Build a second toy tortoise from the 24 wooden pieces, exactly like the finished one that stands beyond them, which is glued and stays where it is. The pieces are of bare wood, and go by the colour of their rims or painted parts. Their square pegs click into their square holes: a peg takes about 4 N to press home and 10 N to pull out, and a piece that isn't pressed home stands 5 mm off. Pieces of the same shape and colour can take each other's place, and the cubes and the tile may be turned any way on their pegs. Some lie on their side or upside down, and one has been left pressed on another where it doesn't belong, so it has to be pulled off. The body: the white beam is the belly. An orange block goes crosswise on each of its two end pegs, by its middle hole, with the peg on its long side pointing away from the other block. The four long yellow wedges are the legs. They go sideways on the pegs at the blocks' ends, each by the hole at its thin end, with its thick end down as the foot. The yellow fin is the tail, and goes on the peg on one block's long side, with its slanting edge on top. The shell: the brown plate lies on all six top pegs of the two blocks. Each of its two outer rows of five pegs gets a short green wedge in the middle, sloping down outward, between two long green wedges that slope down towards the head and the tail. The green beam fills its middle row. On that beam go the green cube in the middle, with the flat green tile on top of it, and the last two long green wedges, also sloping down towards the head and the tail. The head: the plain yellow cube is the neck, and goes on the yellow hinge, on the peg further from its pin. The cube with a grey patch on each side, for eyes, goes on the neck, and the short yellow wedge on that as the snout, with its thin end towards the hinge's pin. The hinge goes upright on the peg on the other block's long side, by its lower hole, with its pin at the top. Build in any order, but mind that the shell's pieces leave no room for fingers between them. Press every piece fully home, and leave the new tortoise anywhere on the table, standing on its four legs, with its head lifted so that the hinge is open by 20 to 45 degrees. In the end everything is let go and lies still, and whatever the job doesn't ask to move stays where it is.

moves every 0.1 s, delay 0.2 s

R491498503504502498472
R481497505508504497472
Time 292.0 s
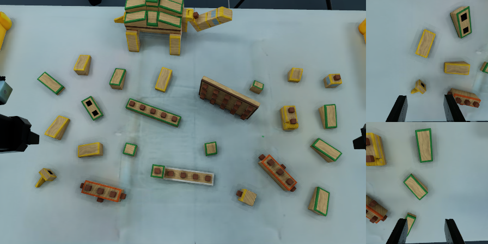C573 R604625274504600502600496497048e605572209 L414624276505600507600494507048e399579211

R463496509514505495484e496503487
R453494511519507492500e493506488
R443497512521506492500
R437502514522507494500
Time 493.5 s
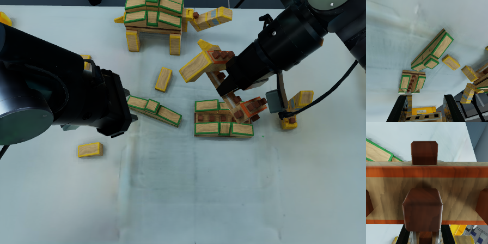C573 R523618303441576472437435457031e582564260 L470618292534591522471488595047e400573239

L450541473491507516500
L454542475491507515500e495500487
L462537480492505513500e500504490
L471532482493504510500
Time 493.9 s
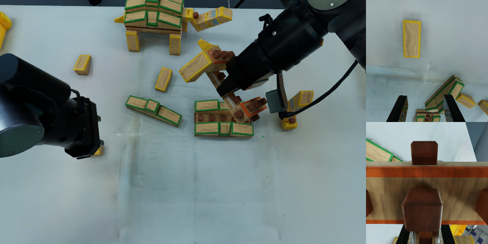C573 R523618303441576472437435457031e582564260 L449633282514599509484493598047e393569233

L481522488495503507500
L487516491496502505500
L494508495498502502500
L498503498
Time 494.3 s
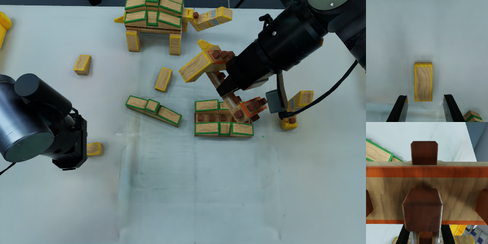C573 R523618303441576472437435457031e582564260 L438644277501600501490499599047e393570231

hold
hold
hold
L500508499
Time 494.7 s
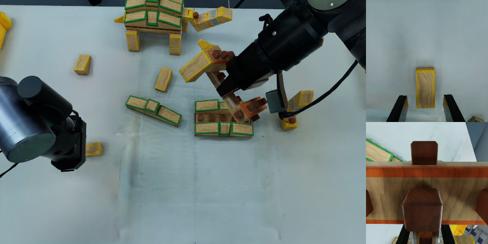C573 R523618303441576472437435457031e582564260 L437645276500600500491500600047e393570231

L500516499500499500500
L501521498
L501523497
L501519498
L502514498
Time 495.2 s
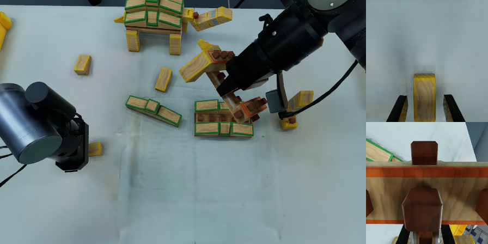C573 R523618303441576472437435457031e582564260 L437651276500600501490499600047e394572230

L501507499
L501503499
hold
hold
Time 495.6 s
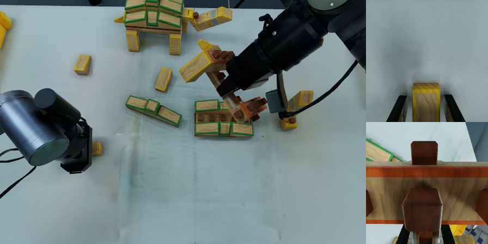C573 R523618303441576472437435457031e582564260 L437656276500600500490500600047e396574230

L501501500500500500460
L501501500500500500460
L501500499500500500466
L501500499500500500469
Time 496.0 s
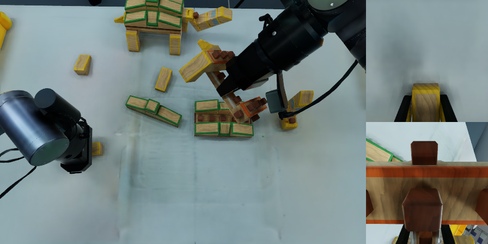C573 R523618303441576472437435457031e582564260 L437656276500600500490500600032e396574230

L501500500499500500469
L501500500499500500469
hold
hold
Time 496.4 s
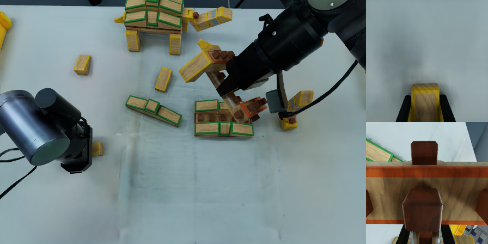C573 R523618303441576472437435457031e582564260 L437656276500600500490500600031e396574230

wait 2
R505500505500503499490 L500490499
R509500509500505498490 L500479500
R510501509500505498490 L506469504503508498490
R508502507500504498490 L513466505506517497490
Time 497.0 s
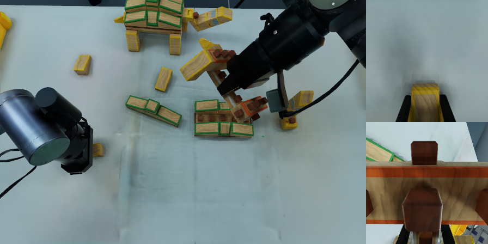C573 R524618304441576473436436459031e582564260 L438654275501600499490501600031e396573230

R505502505 L523465506508527495490
R502501502 L530466506510535493490
L535467506512538494490
L536468506513537495490e499495508
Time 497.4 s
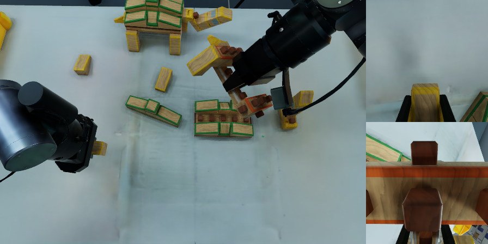C573 R527619306441577476432437462031e583563260 L445641276508600506520493598031e392569232

L539469507515537496490e504500510
L541469508517536497490
L544471507519536499490
L546472507520535499490
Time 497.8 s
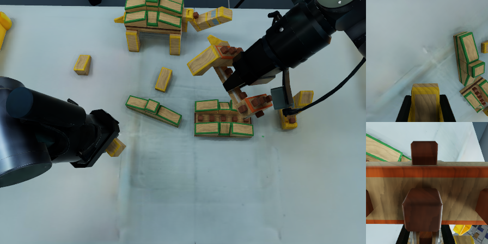C573 R527619306441577476432437462031e583563260 L461628278521596516567474570031e392567236

L547472506520535499490
L546471507520535499490
L546472507520535499490e516503520
L546472507521534499490e518502520
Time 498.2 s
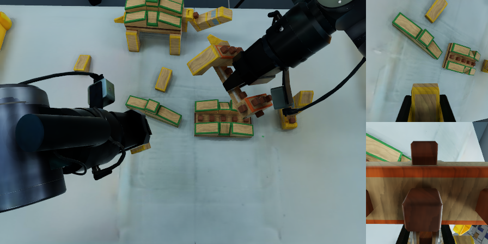C573 R527619306441577476432437462031e583563260 L477619279532591527589461525031e396567243

L545475505522533500490
L543477506523533501490
L541481506525531503490
L538484507527529503490
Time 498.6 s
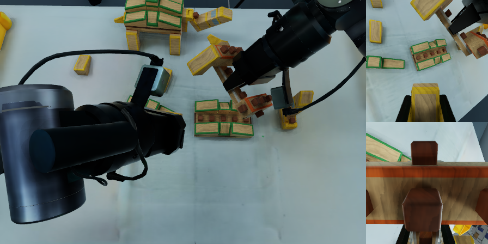C573 R527619306441577476432437462031e583563260 L498608281550580532584463460031e403567252

L536488504527528503490
L533490505527525503490e515502510
L530498507520519503490e517506507
L528506509514513502490
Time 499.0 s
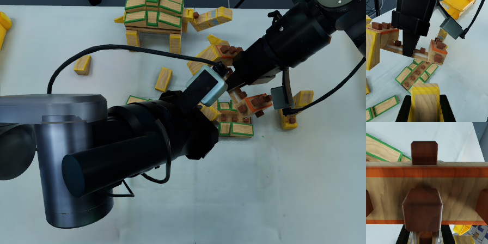C573 R527619306441577476432437462031e583563260 L514602283563569537559490419031e410566259

L520509510507506501490
L514510508
L507505506
L502501503
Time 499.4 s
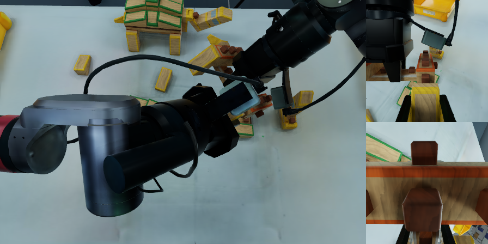C573 R527619306441577476432437462031e583563260 L524604285567564538545505411031e416568261

L500498502
L499498502
L499499502
L499499502
L499499502
L500499502
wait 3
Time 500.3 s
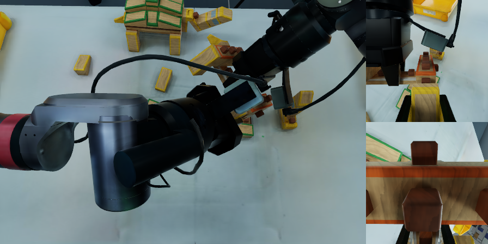C573 R527619306441577476432437462031e583563260 L525605286567564538545506411031e418569261

hold
L503502500501500499490
L506503501
L506505499
L505505499
L504504500
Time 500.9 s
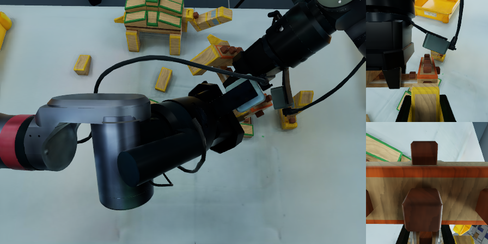C573 R527619306441577476432437462031e583563260 L526605287568563539545507411031e419570261

L503504500
L503503500
L504504500
R498499499 L503503500
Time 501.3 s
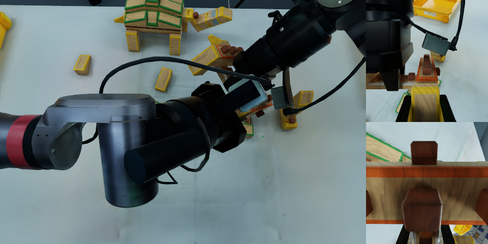C573 R528619307442578476432438462031e583563260 L527606288568562539545506411031e420570261

R498498499 L501503499
R497498499 L500503499
R497498499 L500503499
R497498499 L500502499
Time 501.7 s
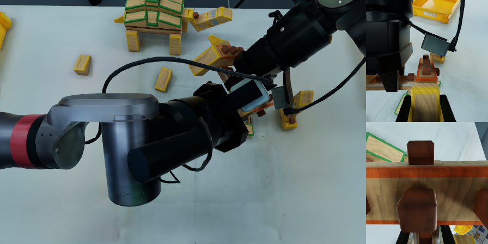C573 R528620307442578477432438461031e583563260 L528607288568562539545506411031e421570261

R497498499 L500502499
R497498499 L500503499
R497498499 L500503499
R497498499 L500502499
R497498499 L500502499
R497498499 L500503499
R497498499 L500503499
R497498499 L500502499
R497498499 L501503500
R497498499 L502505501
R497498499 L502504500
R497498499 L500504500
R497498499 L499504500
R497498499 L499503500
R497498498 L499503500
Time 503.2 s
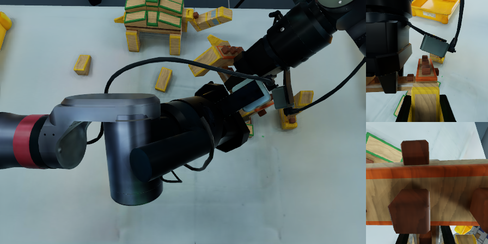C573 R528620307442578477432438462032e583563260 L529607288568562538545506411031e421571261

R497498498 L499504500
R497498499 L499504500
R497498499 L499503500
R497498498 L499503500
R497498498 L499503500
R497498498 L499503500
R497498498 L499503500
R497498498 L499503500
R497498498 L501505501
R497498498 L503507503
R496498498 L503508503
R496498498 L502508504
R496498497 L500507504
R496498497 L498506504
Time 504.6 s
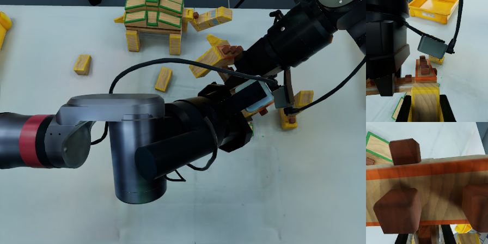C573 R529620307442578477431438461034e583563260 L530608288569562538544505410031e422571261

R495497497 L496504504
R495497497 L495503503
R496497497 L495503503
R496498497 L495504503
R496498497 L496504503
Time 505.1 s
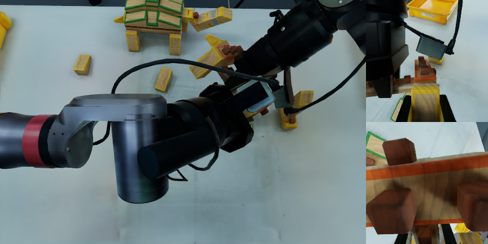C573 R529620307442578477431438462034e583563260 L531608288569562538544505410031e423571261

R496498497 L496504503
R496498497 L496504503
R496498497 L496504503
R496498497 L496504503
R496498497 L496504503
R496498497 L496504503
R496498497 L496504503
R496498497 L496504503
R497498497 L496504503
R497498497 L496504503
R496498497 L492500501
R496498497 L488496498
R498499498 L487494498501499498490
L489492496502500496490
R502501501500500500468 L493496497
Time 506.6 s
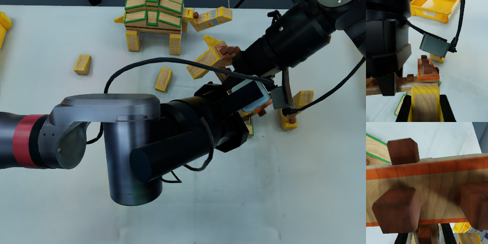C573 R527619306441577476433437462033e583563260 L528607288568562539545507411031e421570261

R501501501500500500469 L498499498
R501500500500501500469
R500500500500500500469
hold
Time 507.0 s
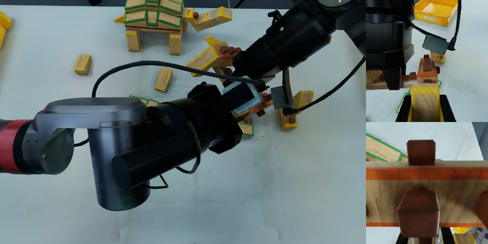C573 R527619306441577476433437462031e583563260 L526605287570559540545507411031e417570259

hold
hold
hold
hold
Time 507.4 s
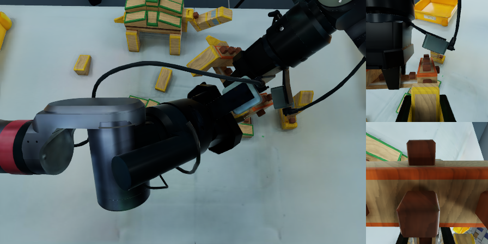C573 R527619306441577476433437462031e583563260 L526605287570559540545507411031e417571259

L502500499499499499490
L504500499498497499490
L505501499498497500490
L505502501
L503502502
L503502502
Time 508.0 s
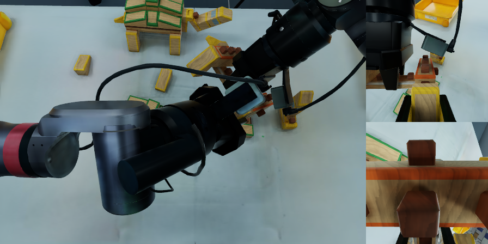C573 R527619306441577476433437462031e583563260 L527606286569560540548504412031e419572259

L503501501
L502501501
L502502501
L503502501
